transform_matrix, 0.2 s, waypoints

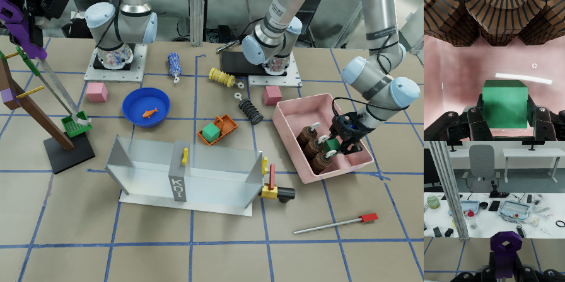R 570 -242 563, 84 4 -55, 5 -100 1, 23. L 464 523 53, 3 -13 -99, -97 -22 0, 50. Camera 874 6 796, -50 7 -87, 2 100 7
right matrix: 0.544 0.047 0.838 0.570 0.031 -0.999 0.036 -0.242 0.838 0.006 -0.545 0.563; gripper: 0.023
left matrix: 0.222 -0.975 0.027 0.464 -0.966 -0.224 -0.130 0.523 0.133 0.003 -0.991 0.053; gripper: 0.050

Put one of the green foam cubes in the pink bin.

right gripper: 0.000
left matrix: 0.223 -0.974 0.027 0.462 -0.966 -0.225 -0.129 0.523 0.132 0.003 -0.991 0.049; gripper: 0.009
